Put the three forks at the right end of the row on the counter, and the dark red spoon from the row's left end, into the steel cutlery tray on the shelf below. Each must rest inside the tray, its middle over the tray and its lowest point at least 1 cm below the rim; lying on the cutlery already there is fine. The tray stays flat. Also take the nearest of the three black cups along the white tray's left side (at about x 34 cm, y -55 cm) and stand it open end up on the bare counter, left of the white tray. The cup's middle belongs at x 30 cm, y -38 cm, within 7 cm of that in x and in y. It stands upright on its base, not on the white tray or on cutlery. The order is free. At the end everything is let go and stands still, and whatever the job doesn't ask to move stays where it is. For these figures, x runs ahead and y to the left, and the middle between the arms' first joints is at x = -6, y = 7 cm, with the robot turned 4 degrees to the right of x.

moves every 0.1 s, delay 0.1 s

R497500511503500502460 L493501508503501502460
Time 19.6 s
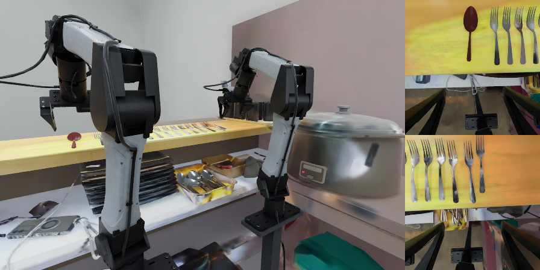C512 R530526474477587544585496552098 L412525398473585545584498554099

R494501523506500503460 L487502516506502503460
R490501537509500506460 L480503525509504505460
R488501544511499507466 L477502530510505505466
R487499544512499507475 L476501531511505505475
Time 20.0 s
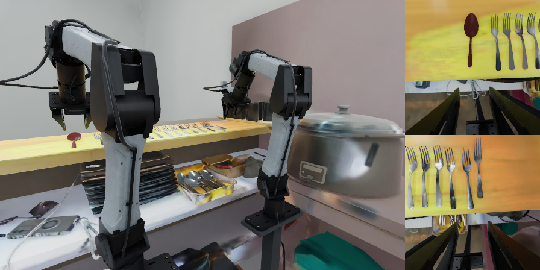C512 R529527479476585547586496551043 L409526402471583549585498553043

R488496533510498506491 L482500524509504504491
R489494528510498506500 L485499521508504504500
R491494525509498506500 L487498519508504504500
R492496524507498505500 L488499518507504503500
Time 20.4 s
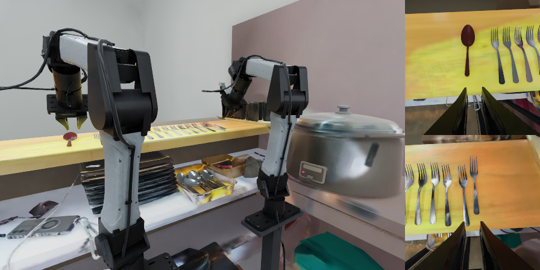C512 R526527488472579554586496551027 L403527408469577555586498551026

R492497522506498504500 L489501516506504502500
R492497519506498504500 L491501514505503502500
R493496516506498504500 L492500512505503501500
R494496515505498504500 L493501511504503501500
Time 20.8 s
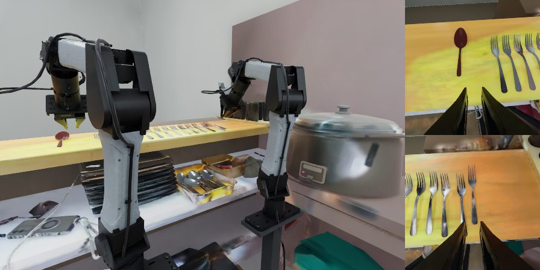C512 R525528493470576557586496551027 L400527412468574559587498549026

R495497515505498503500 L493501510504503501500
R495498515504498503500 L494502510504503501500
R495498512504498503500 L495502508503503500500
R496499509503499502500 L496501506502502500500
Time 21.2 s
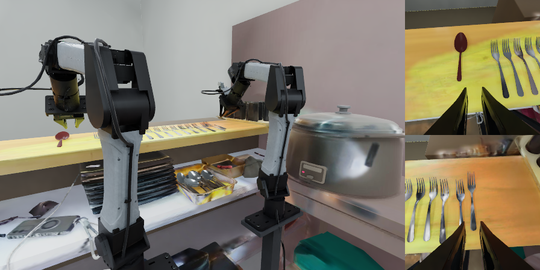C512 R524527497468574560586496551027 L399527414468572562588498548026

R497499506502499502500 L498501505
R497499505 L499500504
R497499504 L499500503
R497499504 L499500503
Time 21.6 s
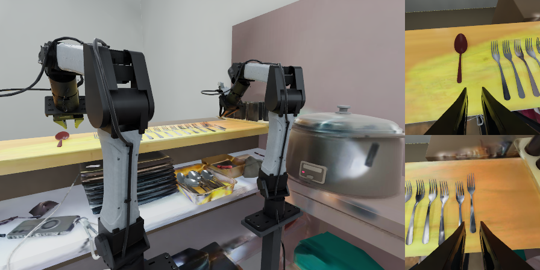C512 R523527497467573560586496551027 L398527415468571562588498548026

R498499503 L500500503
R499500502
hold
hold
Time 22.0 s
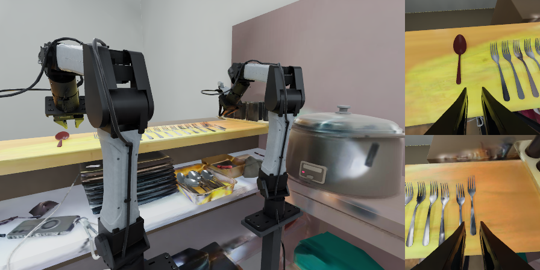C512 R523527498466572561586497552027 L398527416469571563588498547026

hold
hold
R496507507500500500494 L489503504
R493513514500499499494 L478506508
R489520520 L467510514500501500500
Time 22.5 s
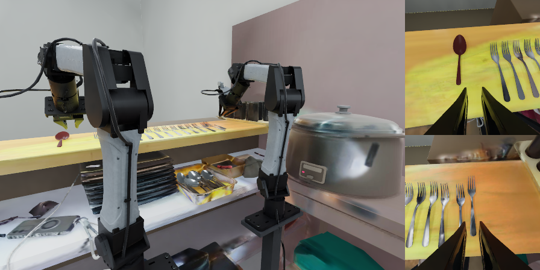C512 R522528500466572561585497552022 L396529416470572563588497547026

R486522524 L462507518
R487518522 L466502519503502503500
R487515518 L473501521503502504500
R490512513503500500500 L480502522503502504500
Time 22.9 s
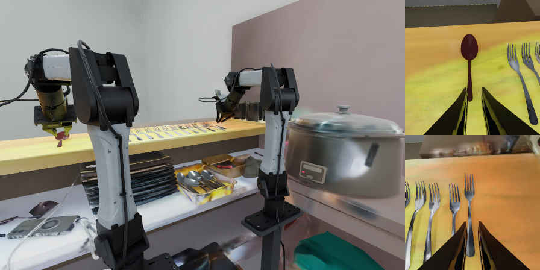C512 R520536506466574559585498552021 L385535421471573562588496547026

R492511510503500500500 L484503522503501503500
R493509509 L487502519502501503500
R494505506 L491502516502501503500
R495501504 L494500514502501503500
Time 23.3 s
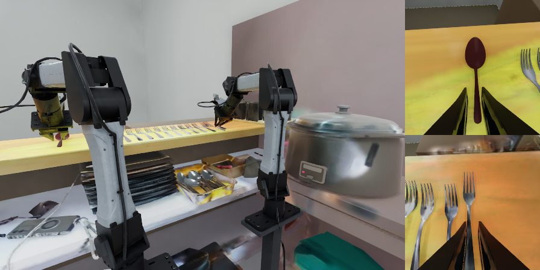C512 R518540509465573559585497553021 L379539425471573562588496546026

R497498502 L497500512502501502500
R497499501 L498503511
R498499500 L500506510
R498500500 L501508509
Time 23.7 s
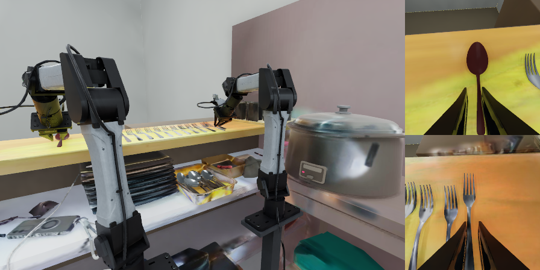C512 R517540510465572560585497553021 L377539427469571563589497546026

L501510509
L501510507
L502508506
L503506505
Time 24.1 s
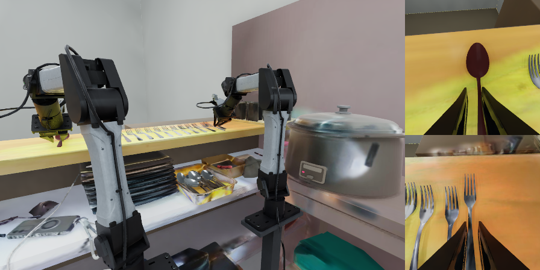C512 R517540509466572560585496553021 L377541429469571564589498546026

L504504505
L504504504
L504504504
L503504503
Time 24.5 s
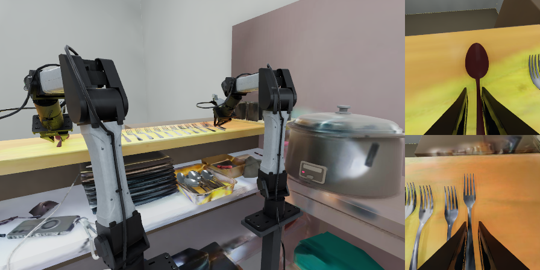C512 R517540509466572561585496552021 L377541429470570564589498545026

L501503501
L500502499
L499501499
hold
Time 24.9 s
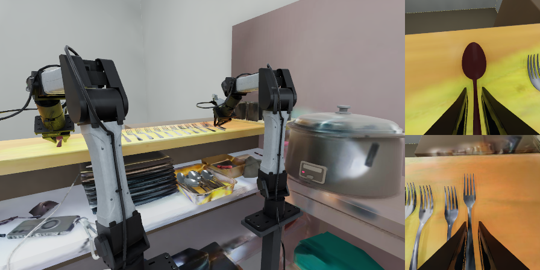C512 R517540509466572561585496552021 L378542430470571564589497545026

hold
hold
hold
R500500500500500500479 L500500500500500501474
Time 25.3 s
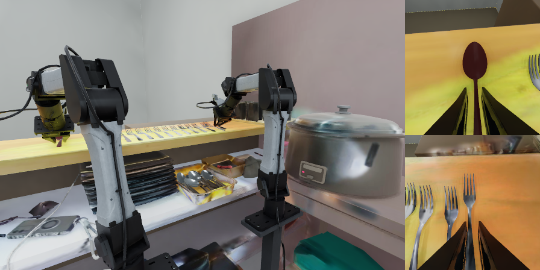C512 R517540509466572561585496552021 L378542430470571564589497545026

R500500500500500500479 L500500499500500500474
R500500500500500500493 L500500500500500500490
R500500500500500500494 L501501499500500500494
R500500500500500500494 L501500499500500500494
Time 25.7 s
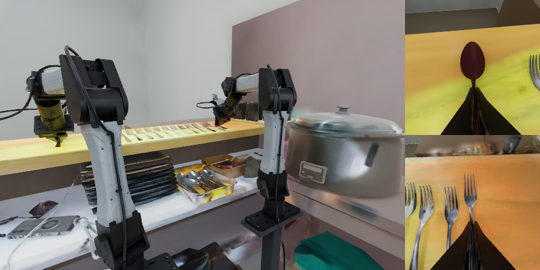C512 R517540510466572561585496552007 L377542430469571564589498546007

R500500500500500500494 L501501499500500500494
R501488497 L502489497
R503476495 L504477494
R507463489 L507464488
R510453485 L508453484
R509466486 L507463486
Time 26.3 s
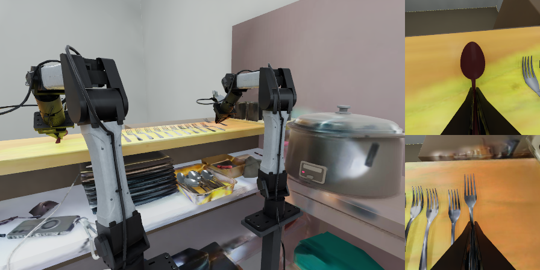C512 R517535509466572561585496552007 L378537429470571563589497546007

R507481487 L507478488
R506491490 L505488490
R505490492 L503487492
R504488495 L501485494
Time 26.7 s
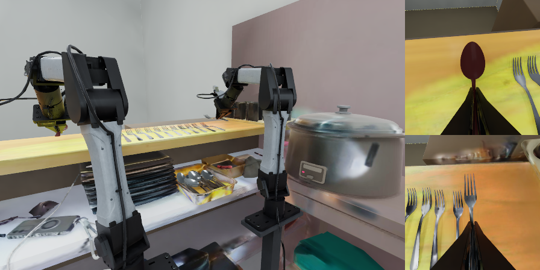C512 R518531506466573559585497553007 L380534427471573562589496546007

R504486496 L501484495502501503494
R504486497503500501494 L501484497503501503494
R503487498503500501494 L501485499503501503494
R501490498 L502488499502501502494
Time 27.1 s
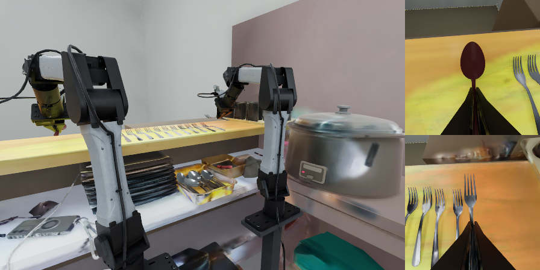C512 R519530506466573559585497552007 L380532426470572562589497546007

R500495499 L501493500
hold
R500503500 L500502500
R500503500 L500503500
